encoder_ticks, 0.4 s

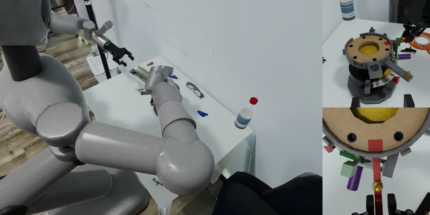R joints 90 51 -101 -117 131 47 -48, 390 -110 154, 27 19 -94, 57 -82 -1, 15. L joints -83 80 108 -101 -70 -13 -46, 397 172 246, 28 -91 -31, -96 -30 -1, 50. Camera 21 -565 878, 39 49 -78, 78 -63 0
3074,2629,899,718,3542,2588,1498,15,1107,2959,3274,897,1252,1902,1525,50

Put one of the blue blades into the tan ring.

3118,2676,913,689,3594,2618,1483,22,1107,2959,3274,897,1252,1902,1525,50
